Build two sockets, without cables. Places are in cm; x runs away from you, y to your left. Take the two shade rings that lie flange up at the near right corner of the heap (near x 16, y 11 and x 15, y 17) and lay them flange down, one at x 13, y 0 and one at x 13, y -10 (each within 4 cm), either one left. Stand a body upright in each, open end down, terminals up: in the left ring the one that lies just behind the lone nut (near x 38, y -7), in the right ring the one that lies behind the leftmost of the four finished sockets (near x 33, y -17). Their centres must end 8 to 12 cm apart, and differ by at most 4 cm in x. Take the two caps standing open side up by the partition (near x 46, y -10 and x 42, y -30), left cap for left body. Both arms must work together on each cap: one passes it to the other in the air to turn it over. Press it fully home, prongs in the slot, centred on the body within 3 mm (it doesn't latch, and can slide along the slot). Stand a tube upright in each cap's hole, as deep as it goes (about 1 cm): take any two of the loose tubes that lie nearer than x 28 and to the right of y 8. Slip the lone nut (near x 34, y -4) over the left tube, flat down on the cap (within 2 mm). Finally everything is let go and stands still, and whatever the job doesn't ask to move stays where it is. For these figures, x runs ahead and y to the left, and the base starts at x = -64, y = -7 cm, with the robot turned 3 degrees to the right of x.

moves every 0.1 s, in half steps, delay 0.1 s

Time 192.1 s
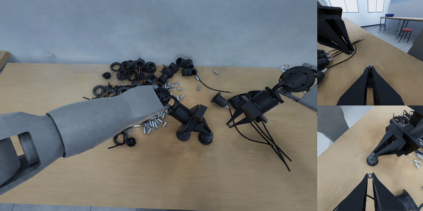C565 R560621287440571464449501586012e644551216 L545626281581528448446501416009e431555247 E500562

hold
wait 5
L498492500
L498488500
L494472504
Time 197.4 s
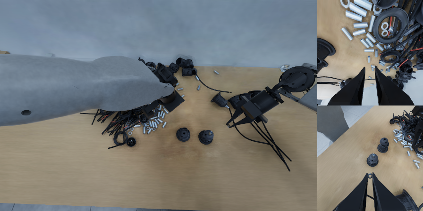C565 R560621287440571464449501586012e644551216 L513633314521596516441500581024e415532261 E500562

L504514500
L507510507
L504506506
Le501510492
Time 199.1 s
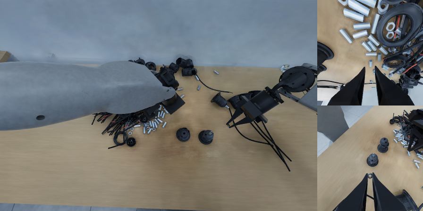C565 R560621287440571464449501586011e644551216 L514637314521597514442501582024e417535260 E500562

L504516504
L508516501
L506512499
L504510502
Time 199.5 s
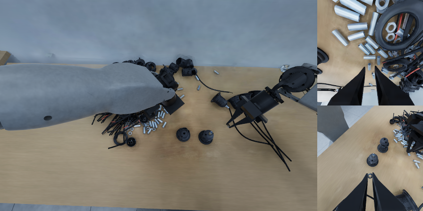C565 R560621287440571464449501586011e644551216 L514640314521597514442500581024e418536260 E500562

L504512502
L502512502e505512492
L504508498e503512490
L504506496
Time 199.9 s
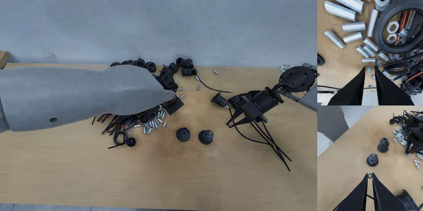C565 R560621287440571464449501586011e644551216 L514642315520597514442500582024e420537260 E500562

L502504498
L502504498
L502502498
L502502498
L502504498
L502502498
L502502498
hold
hold
L502502498
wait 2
L502502498
L502502498500498500476
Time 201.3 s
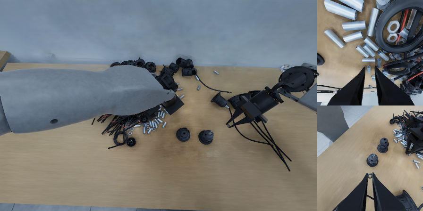C565 R560621287440571463449501586011e644551216 L514642315521597514442500581024e420538259 E500562

L500502498500498500476
L505502490498500498490
L503502488498500498494
L505502488498500498494
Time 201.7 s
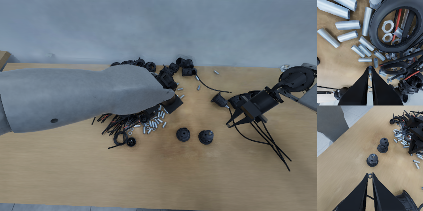C565 R560621287440571463449501586011e644551216 L513642317520597516441499581007e420538259 E500562

L503502490498500498494
L503486490496498498494
L503470490494494499494
L501444494490490499494
L498424504488486499494
L493418507488484499494
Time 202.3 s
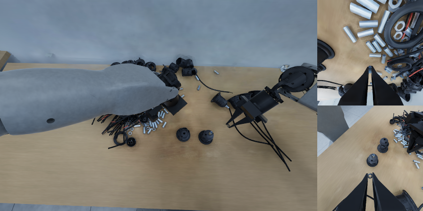C565 R560621287440571463449501586011e644551216 L515637313520597510438504579007e419538258 E500562

R496498500 L494418504486482499494e478452522
R492498501 L496420496482480500494e480446528
R492498501 L496434502488486499494e486450527
R464498507 L501450510488482497494
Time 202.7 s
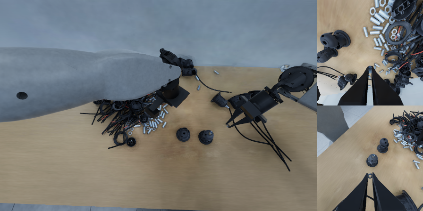C565 R559621287440571463449501586011e644552216 L515626311519598502430512570007e415533260 E500562

R439498511 L500470502482476500494
R445496511 L501490486482482500494e502476518
R438496507 L499500484484486499494e502470522
R437500511 L499494490484482499494
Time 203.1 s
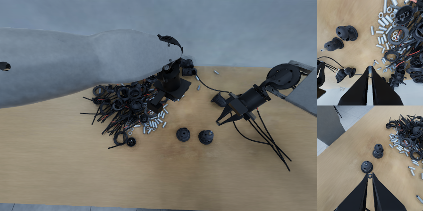C565 R550620288439571464449500586011e638554220 L514620309520598493421520558007e415529263 E500562

R435498516 L507478511488480499494
R443496511 L508482501484476497494
R460496505 L509490485476472498494e505488512
R482500506 L505494484472470498494e505488512
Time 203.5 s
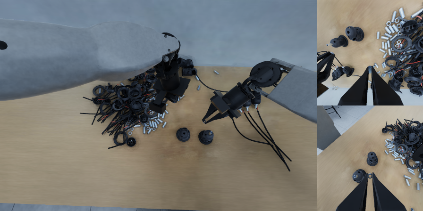C565 R539620290439570464449500586011e632557223 L515618310522597487414526545007e415527265 E500562

R498502504 L503496486474472500494
L507486493476470498494
L507486489476470498494
L507490487474470498494
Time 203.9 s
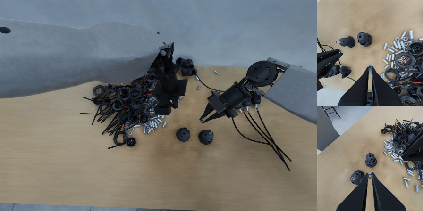C565 R537620291439570464449500586011e631557224 L516619304528592471407533517007e416526266 E500562

L505494488474472498494
L505494488474472500494e499516486
L505492486474470500494e496520482
L508496477472470496494
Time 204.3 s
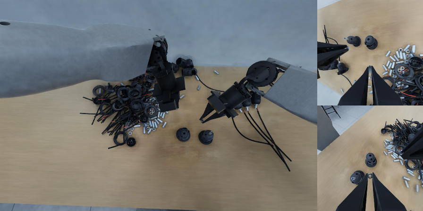C565 R537620291439571464449500586011e631557224 L516618303533587463406534495007e416527265 E500562

L502500476472470498494
L500498482474470500494
L501494484474470498494
L499496484474470498494e490516477
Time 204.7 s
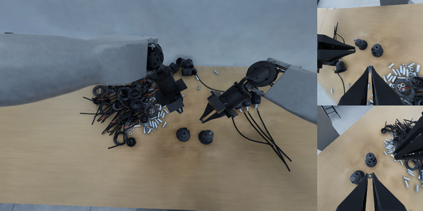C565 R537620291439571464449500586011e631557224 L519617298545577455412532465007e416531262 E500562

L497496484472470500494e488516475
L500498480472470498494
L500498478472472498494
L498496480472470498494
